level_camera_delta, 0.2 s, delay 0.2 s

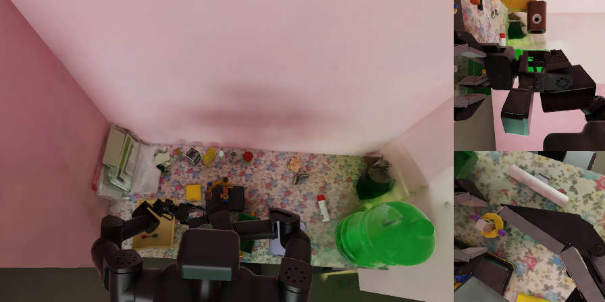R -39 1324 205, 0 100 1, -32 -1 95, 63. L -105 1250 206, 96 -7 -27, -27 -1 -96, 57. Camera 1399, 0 92 40, 100 -1 0

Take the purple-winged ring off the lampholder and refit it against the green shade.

R500521497499500500501 L500500500500500500501
